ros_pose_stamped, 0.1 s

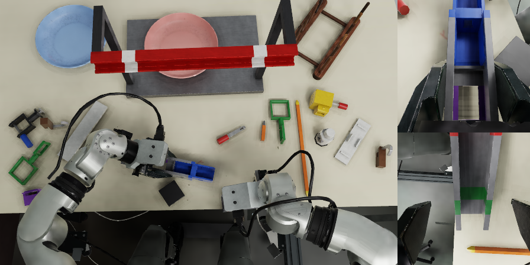R 214 -158 47, -2 3 -100, 99 13 -2, 77. L 284 48 47, -14 -75 -64, -98 18 1, 38. Camera 136 -21 830, 28 1 -96, 2 -100 0
right_pose: {position: {x: 0.2140, y: -0.1578, z: 0.0475}, orientation: {x: -0.658, y: -0.753, z: -0.005, w: 0.018}}
right_gripper: {position: 0.0767}
left_pose: {position: {x: 0.2844, y: 0.0484, z: 0.0470}, orientation: {x: 0.583, y: -0.693, z: 0.267, w: 0.329}}
left_gripper: {position: 0.0381}

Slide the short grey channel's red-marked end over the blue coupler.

right_pose: {position: {x: 0.2166, y: -0.1579, z: 0.0281}, orientation: {x: -0.657, y: -0.754, z: -0.010, w: 0.013}}
right_gripper: {position: 0.0779}
left_pose: {position: {x: 0.2844, y: 0.0483, z: 0.0471}, orientation: {x: 0.583, y: -0.693, z: 0.267, w: 0.330}}
left_gripper: {position: 0.0000}
